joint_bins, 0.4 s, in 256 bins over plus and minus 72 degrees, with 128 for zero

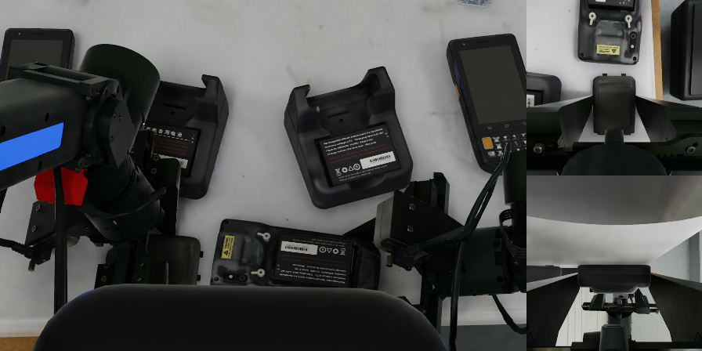R joints 5 136 61 8 -61 -65, 375 -67 16, 12 89 -45, -99 13 -1, 68. L joints -14 130 81 -39 13 -102, 386 105 18, -1 -24 -97, -100 5 0, 55. Camera -9 4 849, 50 1 -87, 2 -100 0

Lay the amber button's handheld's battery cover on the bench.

128 128 128 128 128 128 83 128 128 128 128 128 128 59
